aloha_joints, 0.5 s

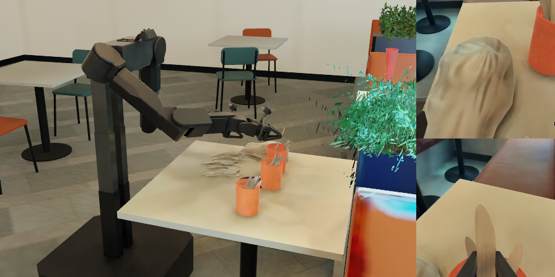R joints -51 -6 72 -52 -52 -32 8, 629 140 161, 88 37 -31, 39 -92 0, 14. L joints -4 -6 2 104 4 1 -32, 440 251 117, 92 5 -38, 4 -100 -2, 99. Camera 1003 -1722 833, -33 88 -34, 94 35 0
[-0.077, -0.097, 0.039, 1.822, 0.074, 0.017, -0.564, 0.99, -0.898, -0.108, 1.259, -0.905, -0.914, -0.563, 0.144, 0.14]

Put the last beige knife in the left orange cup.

[-0.077, -0.097, 0.039, 1.822, 0.074, 0.017, -0.564, 0.99, -0.875, -0.118, 1.262, -0.862, -0.916, -0.540, 0.115, 0.08]
